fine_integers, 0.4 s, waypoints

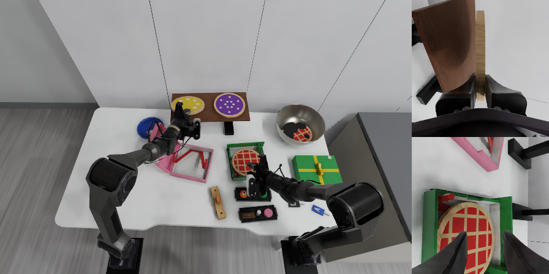R 286 -145 104, 66 48 -58, 64 5 77, 32. L 481 101 220, 90 -31 -31, 32 0 95, 10. Camera -131 37 982, 54 -1 -84, -1 -100 0
28556,-14543,10449,15409,20546,12686,3198,48106,10085,21999,15346,12139,7666,984

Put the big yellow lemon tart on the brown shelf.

28541,-15515,10486,14097,20260,14181,3230,48115,10087,22024,15328,12140,7666,0
